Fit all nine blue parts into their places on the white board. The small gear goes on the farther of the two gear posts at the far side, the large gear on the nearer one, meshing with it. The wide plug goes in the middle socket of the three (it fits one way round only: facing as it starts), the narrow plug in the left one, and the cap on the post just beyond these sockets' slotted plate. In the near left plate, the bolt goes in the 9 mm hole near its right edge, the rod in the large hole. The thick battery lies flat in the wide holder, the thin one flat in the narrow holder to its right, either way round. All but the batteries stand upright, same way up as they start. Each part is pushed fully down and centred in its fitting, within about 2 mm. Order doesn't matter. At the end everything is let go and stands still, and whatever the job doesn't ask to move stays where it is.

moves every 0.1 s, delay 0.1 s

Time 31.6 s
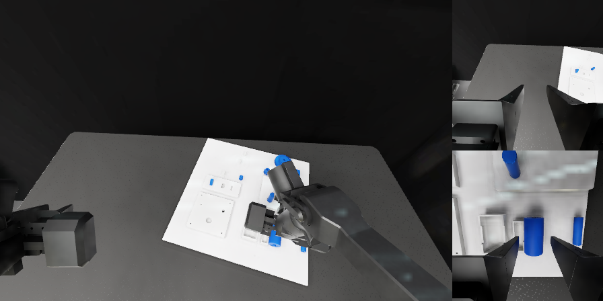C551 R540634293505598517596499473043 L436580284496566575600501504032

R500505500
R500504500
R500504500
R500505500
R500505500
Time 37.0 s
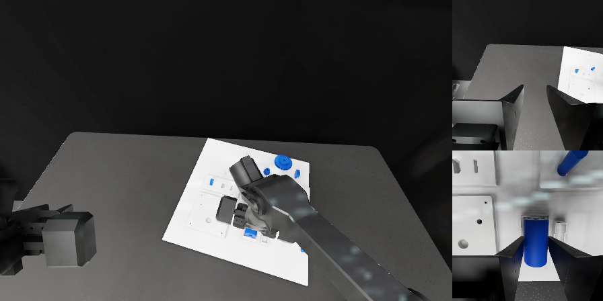C551 R524637298506598516596499473030 L436580284496566575600501504032

R500505499
R500505500
R500505500
R500505500
R501505500
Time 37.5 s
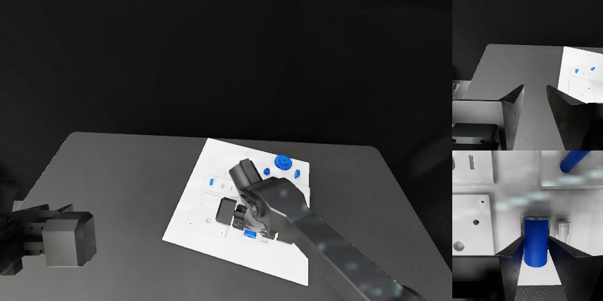C551 R524639298506598516596499473030 L436580284496566575600501504032

R500505500
R500504499
R500500500
hold
hold
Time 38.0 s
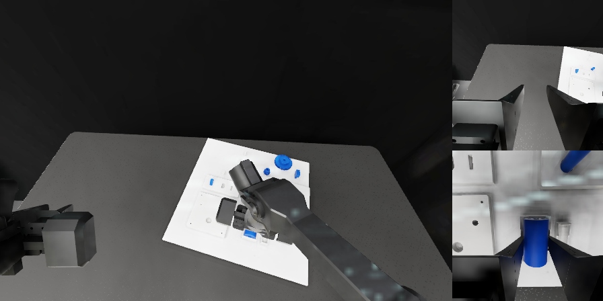C551 R524639298506598517596499472030 L436580284496566575600501504032

hold
hold
R500501500500500500514
R500500500501500500513
R500492499500500500509
R500500500500500500500
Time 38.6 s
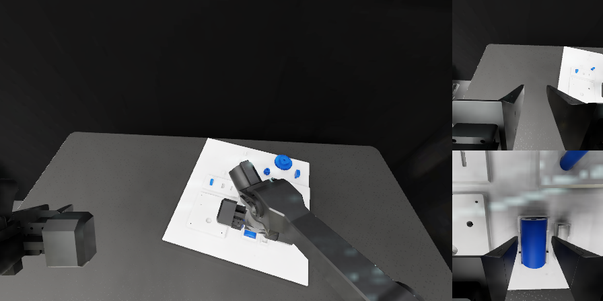C551 R524641298507599515596498472044 L436580284496566575600501504032

R500500500
R501503499
hold
R500487501501499501500
R499477502502499502500
